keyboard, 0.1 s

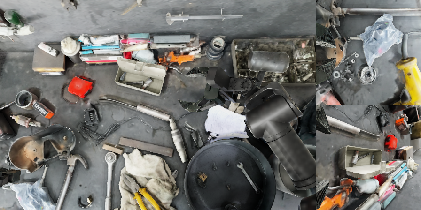R 75 908 263, -75 62 22, 28 0 96, 87. L -436 850 -13, 1 99 15, -99 -1 14, 22. Camera 990, 0 98 22, 100 0 0

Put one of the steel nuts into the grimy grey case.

L> a3 f9 s2
